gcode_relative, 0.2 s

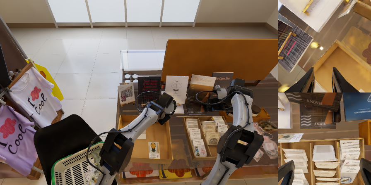R 439 -421 181, 38 0 -93, -3 -100 -2, 93. L 428 -110 135, 45 -26 -85, -78 -58 -24, 28. Camera -51 53 876, 67 -4 -74, -4 -100 2

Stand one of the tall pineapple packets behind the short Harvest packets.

T1 G91 G1 X0.0 Y0.0 Z0.0 A0.0 B0.0 C0.0 S94.1
T2 G91 G1 X2.3 Y-17.8 Z-0.7 A1.7 B-3.1 C-7.0 S28.2
